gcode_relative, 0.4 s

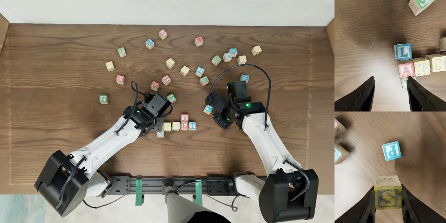R 272 -199 88, 24 13 -96, 70 -71 7, 29. L 246 68 89, 27 -6 -96, -16 -99 2, 43. Camera 29 18 909, 30 -1 -95, 1 -100 1

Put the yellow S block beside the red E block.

T1 G91 G1 X-21.0 Y40.3 Z0.7 A2.1 B0.8 C-10.1 S18.5
T2 G91 G1 X23.8 Y21.1 Z6.2 A2.3 B0.5 C-7.0 S44.4
